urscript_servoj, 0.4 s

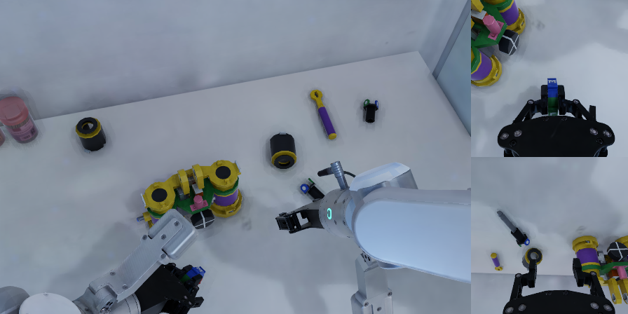R joints 104 47 -118 -107 -44 -25 46, 488 -166 111, 47 9 -88, -20 98 0, 48. L joints -49 44 65 -109 -60 48 0, 440 13 78, 39 -59 -71, -83 -56 1, 12. Camera 205 -3 744, 53 -12 -84, -21 -98 0
servoj([1.8228, 0.8202, -2.0543, -1.8634, -0.7626, -0.4374, 0.8009]) # right
rq_move(79) # right
servoj([-0.8592, 0.7755, 1.1358, -1.9033, -1.0416, 0.8375, -0.0009]) # left
rq_move(212) # left

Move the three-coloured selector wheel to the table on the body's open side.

servoj([1.8229, 0.8193, -2.0543, -1.8634, -0.7626, -0.4374, 0.8009]) # right
rq_move(74) # right
servoj([-0.8734, 0.7374, 1.1891, -1.8784, -0.9877, 0.8087, -0.0467]) # left
rq_move(255) # left
